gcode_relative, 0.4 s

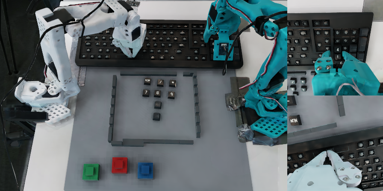R -147 -92 24, 0 0 -100, -15 -99 0, 0. L -187 125 46, -3 1 -100, -4 100 1, 25. Camera 228 -9 582, -42 -5 -91, -8 100 -1

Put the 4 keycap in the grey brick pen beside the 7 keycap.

T1 G91 G1 X-0.1 Y0.1 Z-3.0
T2 G91 G1 X-0.1 Y0.9 Z-3.6 A0.3 B-0.6 C0.1 S25.9
